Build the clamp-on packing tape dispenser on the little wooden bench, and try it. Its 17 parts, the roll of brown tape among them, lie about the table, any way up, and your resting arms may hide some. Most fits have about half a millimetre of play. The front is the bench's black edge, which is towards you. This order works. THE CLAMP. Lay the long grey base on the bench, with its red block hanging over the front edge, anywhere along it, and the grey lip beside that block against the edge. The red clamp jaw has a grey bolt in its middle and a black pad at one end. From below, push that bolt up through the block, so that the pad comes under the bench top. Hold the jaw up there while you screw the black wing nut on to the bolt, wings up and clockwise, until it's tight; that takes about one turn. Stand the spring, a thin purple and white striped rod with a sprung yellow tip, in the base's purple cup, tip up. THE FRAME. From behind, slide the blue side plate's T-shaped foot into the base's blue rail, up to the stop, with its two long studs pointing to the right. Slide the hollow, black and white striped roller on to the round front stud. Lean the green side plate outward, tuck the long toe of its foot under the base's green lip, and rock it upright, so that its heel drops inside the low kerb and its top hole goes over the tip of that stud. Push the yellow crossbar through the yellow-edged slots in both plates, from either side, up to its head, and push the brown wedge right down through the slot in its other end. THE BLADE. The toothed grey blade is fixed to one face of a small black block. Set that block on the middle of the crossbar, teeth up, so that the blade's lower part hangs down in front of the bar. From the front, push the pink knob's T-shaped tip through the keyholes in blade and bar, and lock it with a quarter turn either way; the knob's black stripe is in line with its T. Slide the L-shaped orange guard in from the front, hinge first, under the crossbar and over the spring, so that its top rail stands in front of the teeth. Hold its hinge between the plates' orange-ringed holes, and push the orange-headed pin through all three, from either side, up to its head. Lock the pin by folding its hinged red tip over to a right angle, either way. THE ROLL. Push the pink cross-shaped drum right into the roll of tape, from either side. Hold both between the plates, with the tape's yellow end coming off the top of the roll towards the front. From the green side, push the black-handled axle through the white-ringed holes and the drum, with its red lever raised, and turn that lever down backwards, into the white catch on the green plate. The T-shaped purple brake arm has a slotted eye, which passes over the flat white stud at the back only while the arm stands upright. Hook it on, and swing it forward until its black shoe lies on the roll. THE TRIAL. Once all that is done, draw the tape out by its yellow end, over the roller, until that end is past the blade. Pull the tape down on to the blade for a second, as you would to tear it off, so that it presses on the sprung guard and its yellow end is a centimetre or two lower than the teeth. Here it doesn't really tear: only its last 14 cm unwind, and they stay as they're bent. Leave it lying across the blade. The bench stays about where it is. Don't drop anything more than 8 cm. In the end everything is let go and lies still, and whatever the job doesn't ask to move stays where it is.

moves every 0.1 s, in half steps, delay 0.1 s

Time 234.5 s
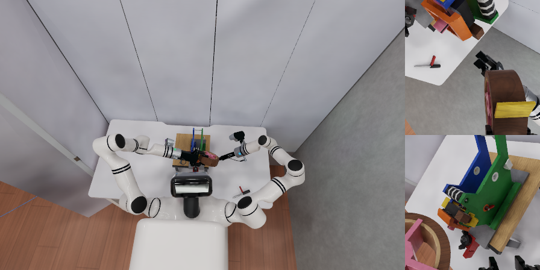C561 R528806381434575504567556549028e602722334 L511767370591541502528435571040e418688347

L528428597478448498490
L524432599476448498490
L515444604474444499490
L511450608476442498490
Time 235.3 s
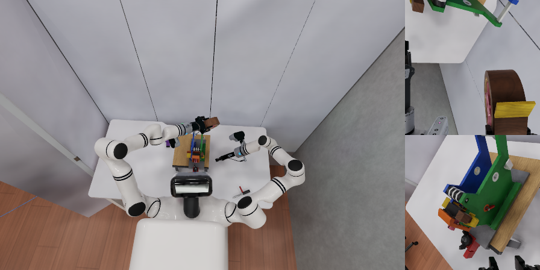C561 R528806381434575504567556549028e602722334 L512749414564552556449475582040e429676336

L460528558462428502490
L447546544457424501490
L454564511459426505490
L465570486459428502490
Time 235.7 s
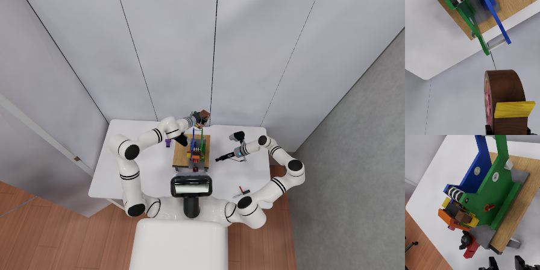C561 R528806381434575504567556549028e602722334 L503756424530570564411497546040e441677337

L467578465465440507490
L475578455471448507490
L484576463481468505490
L492570478489484504490
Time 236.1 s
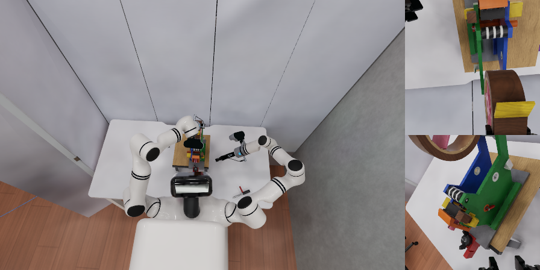C561 R528806381434575504567556549028e602722334 L498773416506584554400501509040e456681339

L492556491496492505490
L495546496
L496524499
L496510499
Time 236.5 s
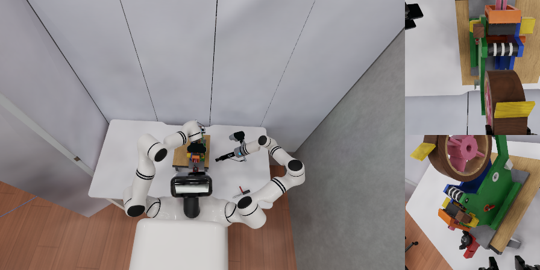C561 R528806381434575504567556549028e602722334 L498780415504585553400501507040e460684340

L493502502
L493502502
L494502500
L494502500
L497502500
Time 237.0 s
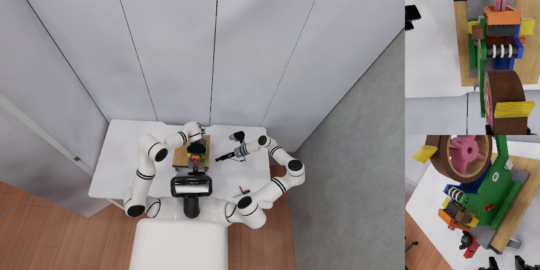C561 R528806381434575504567556549028e602722334 L497781415503585553400500507040e460684340

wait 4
L498506499
L500512500500502500490
L501514498
L501510498
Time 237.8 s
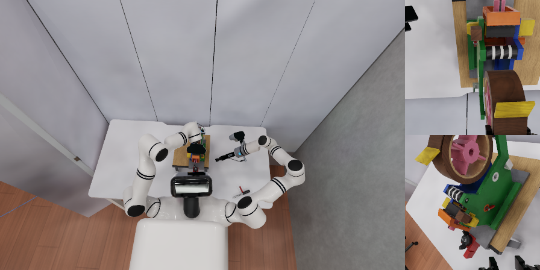C561 R528806381434575504567556549028e602722334 L497782415504585553400500508040e461685340

L501506498
L500504500
L500506500
L500510500
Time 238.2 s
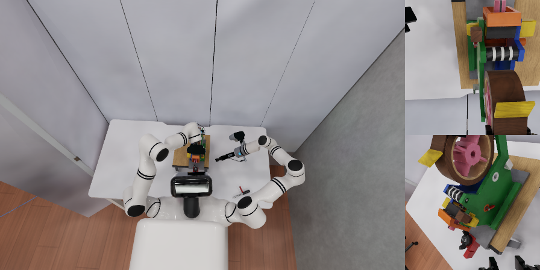C561 R528806381434575504567556549028e602722334 L497783415504585553400500508040e461685340

L501514498
L498516499
L500514497
L500514497
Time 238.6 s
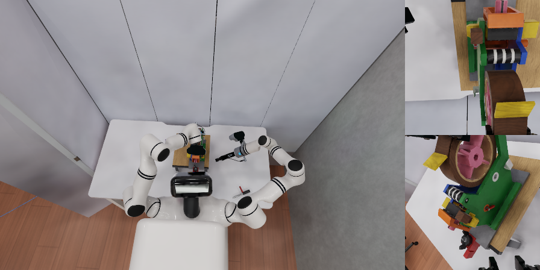C561 R528806381434575504567556549028e602722334 L497786415504585553400500507040e462686341

L501516498
L500516500
L500516500
L501514498
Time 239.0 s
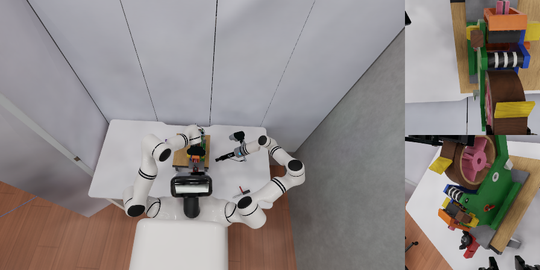C561 R528806381434575504567556549028e602722334 L497788415504585553400500508040e463687341

L500516497
L500516497
L498516499
L501516498
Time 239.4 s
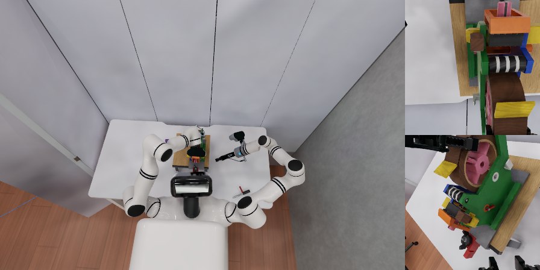C561 R528806381434575504567556549028e602722334 L497791415504585553400500508040e464688342

L501516498
L501516498
L498516499
L498516499
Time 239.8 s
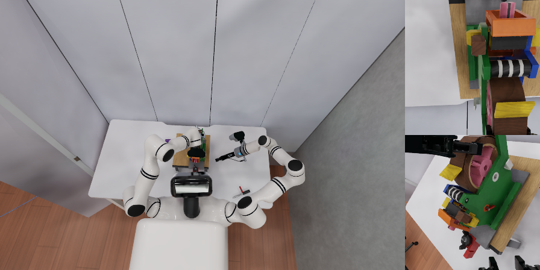C561 R528806381434575504567556549028e602722334 L497794415504585553400500508040e466690342

L501516498
L501514498
L501514498
L500514500
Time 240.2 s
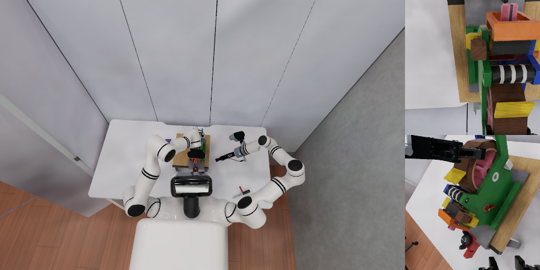C561 R528806381434575504567556549028e602722334 L497797415504585553400500508040e467691342

L498516499
L498518499
L500516497
L500510497
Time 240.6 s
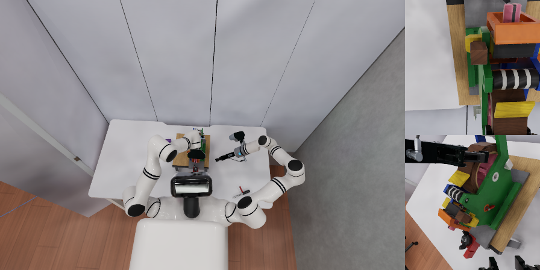C561 R528806381434575504567556549028e602722334 L497799415504585553400500508040e468692343

L501504498
hold
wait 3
R518508497503492500508
R536518491506482500508
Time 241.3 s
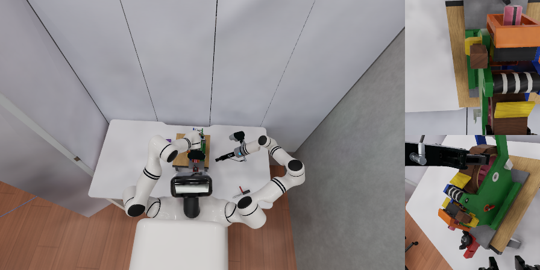C561 R529806381434575503565555552031e602723334 L497800415504585553400500508040e468693343

R562532482506476500505
R576538475507470501500
R595548465510464501500
R601552457513458500500
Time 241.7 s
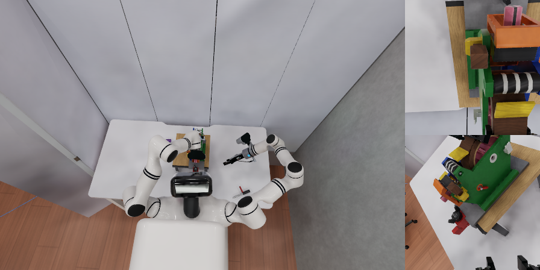C561 R545813377434575494550549571036e603729333 L497800415504585553400500508040e468693343

R604556451515456497500
R598554452520454498500
R598556452522450495500
R596558450524448494500
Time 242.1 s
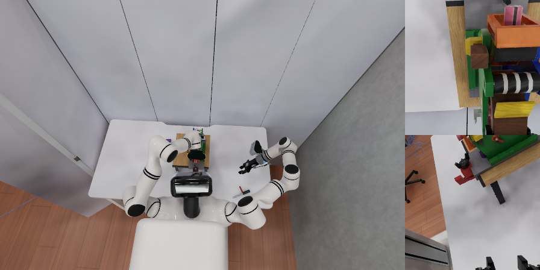C561 R570826366442580483516531594036e602738333 L497800415504585553400500508040e468693343

R592560449526444493500
R589564450528444492500
R576564456526448491500
R565566460523450491500
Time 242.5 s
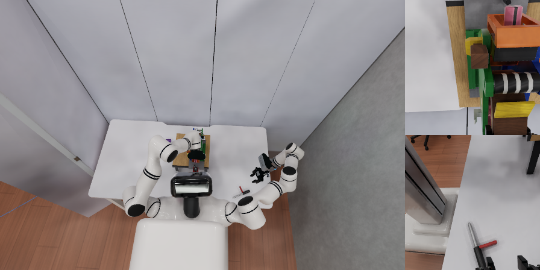C561 R586837358454586480480513597036e602743332 L497800415504585553400500508040e468693343

R529564469515466494500
R501564474508484496500
R486552483503492500500
R486540486
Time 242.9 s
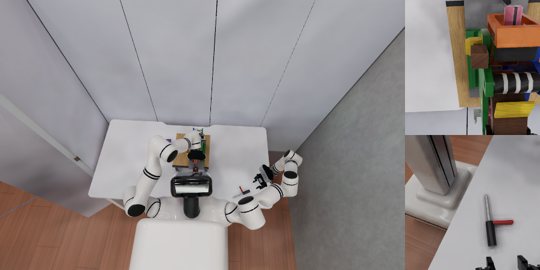C561 R588850353460589480464505593036e603747329 L497800415504585553400500508040e468693343

R490522494
R497508495
hold
hold
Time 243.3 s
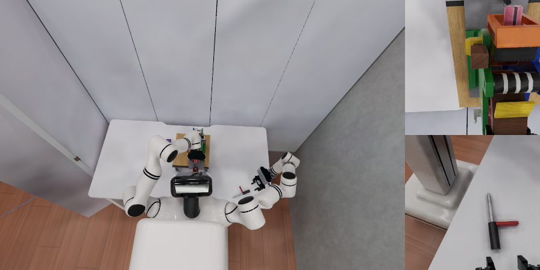C561 R587852352460589479464506593036e602749329 L497800415504585553400500508040e468693343

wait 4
R490514494
R479528490
R468540486
R466546485499498502500
R472538487
